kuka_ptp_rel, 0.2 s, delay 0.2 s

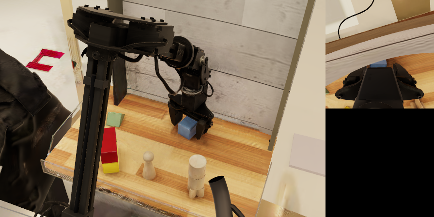R joints -3 29 10 3 50 12, 361 -32 26, 1 0 -100, -31 -95 0, 49. Camera -179 -181 599, 68 26 -69, 35 -94 0

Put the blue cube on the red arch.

PTP_REL {A1 -0.03, A2 -0.26, A3 0.64, A4 0.05, A5 -1.01, A6 0.03}
GRIP(9.4)
